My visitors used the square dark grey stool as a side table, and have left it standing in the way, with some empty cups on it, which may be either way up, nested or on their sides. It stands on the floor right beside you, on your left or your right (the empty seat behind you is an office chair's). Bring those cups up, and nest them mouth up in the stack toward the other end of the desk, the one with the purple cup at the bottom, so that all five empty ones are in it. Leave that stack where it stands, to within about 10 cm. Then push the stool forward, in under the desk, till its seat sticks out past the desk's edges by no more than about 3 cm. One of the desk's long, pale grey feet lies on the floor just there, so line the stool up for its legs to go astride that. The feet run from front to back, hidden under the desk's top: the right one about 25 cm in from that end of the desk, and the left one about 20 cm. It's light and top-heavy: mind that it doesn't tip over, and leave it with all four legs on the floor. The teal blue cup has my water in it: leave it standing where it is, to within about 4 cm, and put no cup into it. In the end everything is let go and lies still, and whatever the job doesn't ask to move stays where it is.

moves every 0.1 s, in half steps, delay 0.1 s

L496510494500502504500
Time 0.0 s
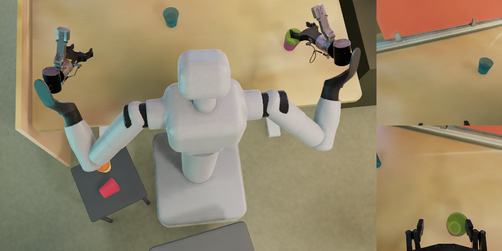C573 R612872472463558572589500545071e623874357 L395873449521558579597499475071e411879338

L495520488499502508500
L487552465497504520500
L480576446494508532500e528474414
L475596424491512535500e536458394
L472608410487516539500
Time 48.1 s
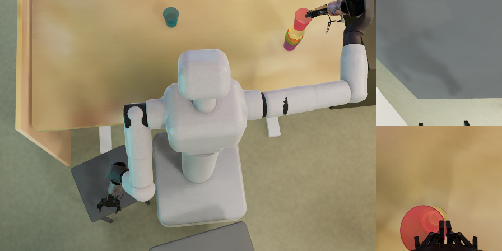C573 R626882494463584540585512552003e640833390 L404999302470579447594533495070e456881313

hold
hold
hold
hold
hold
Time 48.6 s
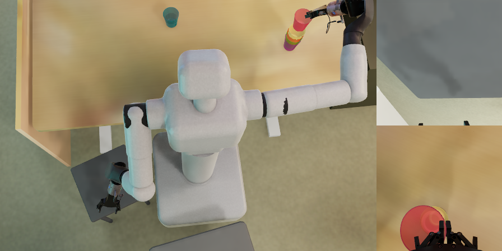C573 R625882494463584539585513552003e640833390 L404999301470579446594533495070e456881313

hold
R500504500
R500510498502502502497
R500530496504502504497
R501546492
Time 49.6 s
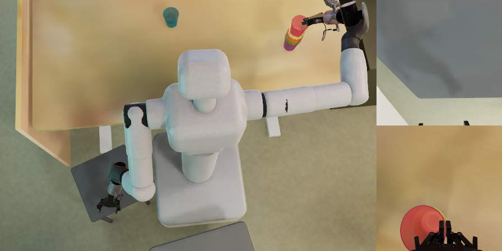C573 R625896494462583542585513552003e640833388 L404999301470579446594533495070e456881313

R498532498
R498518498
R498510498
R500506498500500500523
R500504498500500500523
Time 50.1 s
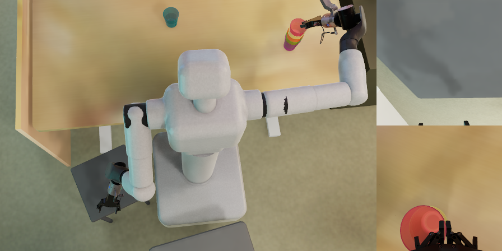C573 R625900494462583542585513552005e640834388 L404999301470579446594533495070e456881313

R500504498500500500517
hold
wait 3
R500496500
R500490500
R502468498
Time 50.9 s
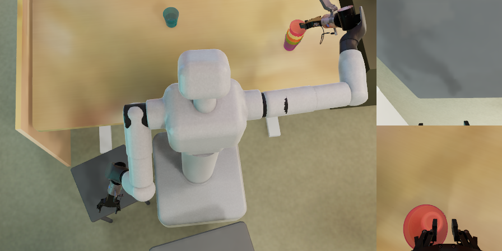C573 R625901493462583541585513551024e640834388 L404999301470579446594533495070e456881313

R504448498
R510430495
R513420489
R519422487502500500540
R519430487502500500540
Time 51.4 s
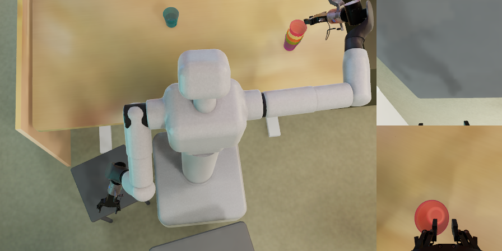C573 R627887491462583541584514552031e641829385 L404999301470579446594533495070e456881313

R515454491502500500533
R510472497502500500514
R504488498502500500505
R502494502
hold
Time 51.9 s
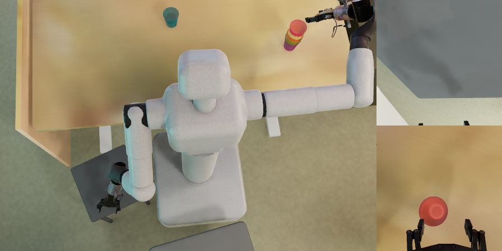C573 R629878489461582542584513552069e641826383 L404999301470579446594533495070e456881313

hold
hold
L500504498
L498510498
L500528494
L499544490
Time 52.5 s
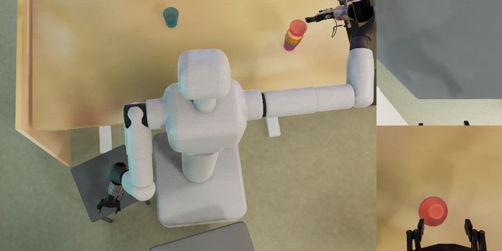C573 R629878489461582542584513552069e641826383 L404999301469579446594533495070e456883315

L499550490500502498500
L497552492
L491538507
L486524521
L469512542502504500500e468510522
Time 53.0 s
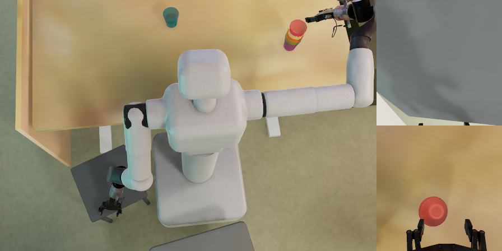C573 R629879489461582542584513552069e641826383 L403999300470579446594532494070e453889323

L462504553500508500500e467506518
L449502572502512502500
L450504585504510500500
L452504583504510500500
L452502581504512500500
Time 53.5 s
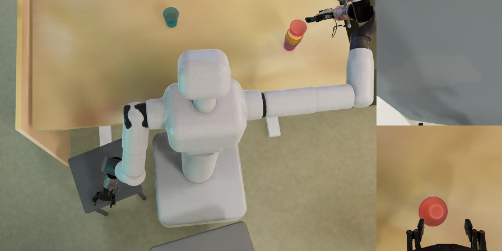C573 R629879489461582542584513552069e641826383 L394999312467578447594532489071e446892329

L456504583504510500500
L456502581504510500500
L458502583506512498500
L458502583508512499500
L458502583516514497500
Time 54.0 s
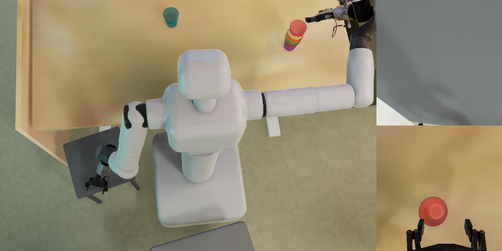C573 R629879489461582542584513552069e641826383 L384999330463579452593532482071e439893336

L460504585520516495500
L469502568518514497500
L476500554516512497500
L487500535510508497500
L493500520506504498500
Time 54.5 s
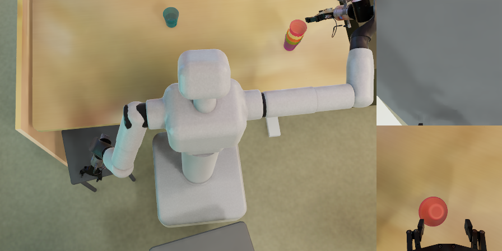C573 R629879489461582542584513552069e641826383 L377999344461586467592532476071e435893337

L499500512
L499500510
L497500510
L497500510
L497500510
L499500508
L499500508
L499500508
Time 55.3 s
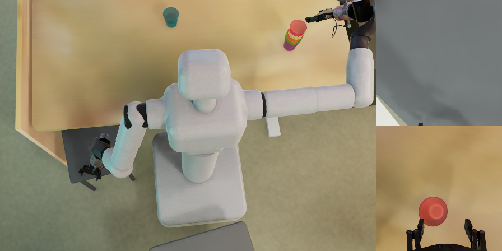C573 R629879489461582542584513552069e641826383 L376999345461587468592532476071e434892337

L500500506
hold
hold
hold
hold
hold
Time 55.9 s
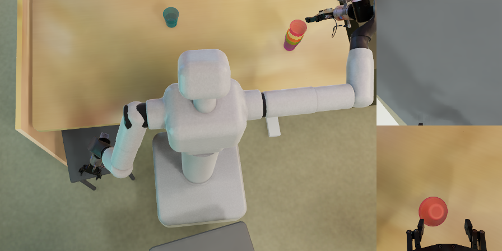C573 R629879489461582542584513552069e641826383 L376999346461587469592532476071e434892337

L498500506502502500500
L495500512504504500500
L486500531510508497500
L479502545516512495500
L472500560523516494500
L469500564525518492500
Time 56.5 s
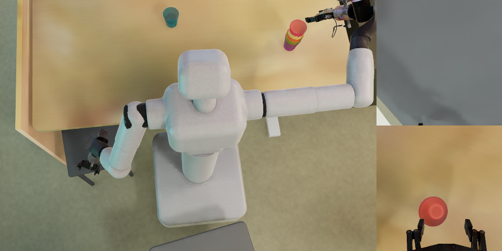C573 R629879489461582542584513552069e641826383 L373999355462591481591532473071e432891337

L465500564527518492500
L465500562527516492500
L469500564527516492500
L469500566529516494500
L469500564526514496500
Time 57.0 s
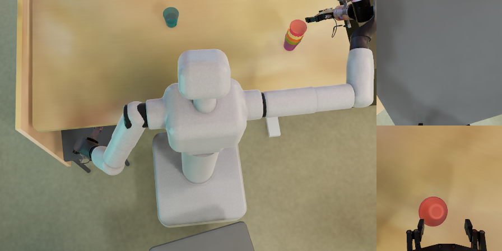C573 R629879489461582542584513552069e641826383 L366999374469594512588533466071e426890340

L471502562524514496500
L480502551520512497500
L483500537514508499500
L493504512506502498500
L494502500
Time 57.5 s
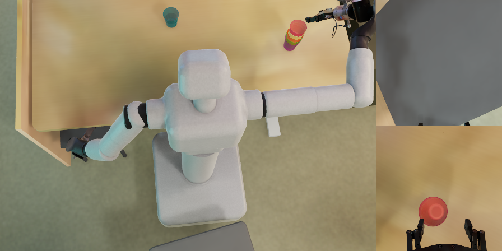C573 R629879489461582542584513552069e641826383 L361999389475591534585538463071e421890352

L498502494
L500502494
L500502494
L500502494
L500502494
L500502494
L500502494
L500502494
L500502494
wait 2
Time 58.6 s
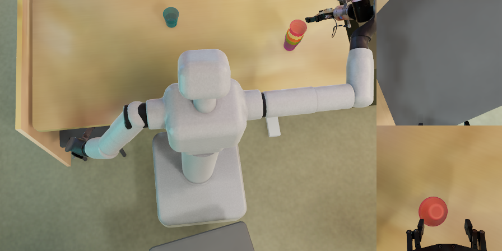C573 R629879489461582542584513552069e641826383 L361999389474591534585537463071e420890353

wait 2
L500500494
L501498486
L507496460
L510492441498500498500
L518488413492500495500
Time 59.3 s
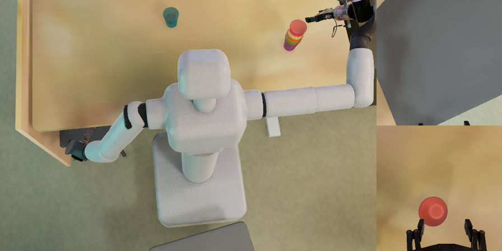C573 R629879489461582542584513552069e641826383 L361999384475591533585537463071e421889348

L521484401490500493500
L523484399489502491500
L523484405488500493500
L513486435492500495500
L511492459
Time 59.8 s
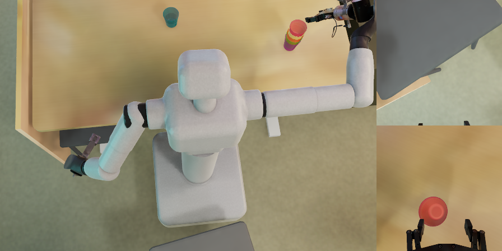C573 R629879489461582542584513552069e641826383 L367999361480595525587529460071e423884332

L503494484
L500496496
L500498504
hold
hold
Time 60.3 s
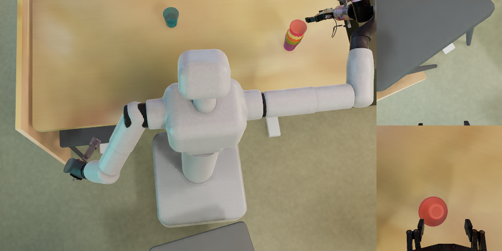C573 R629879489461582542584513552069e641826383 L368999357481595524587528459071e423883329

hold
hold
hold
hold
hold
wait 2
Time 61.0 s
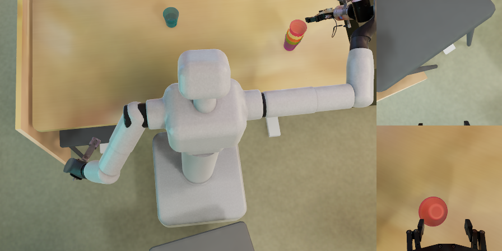C573 R629879489461582542584513552069e641826383 L368999358481595525587528460071e423883329

hold
hold
hold
hold
hold
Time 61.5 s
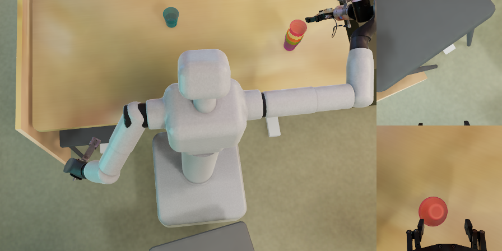C573 R629879489461582542584513552069e641826383 L368999358481595525587528460071e423883329

done
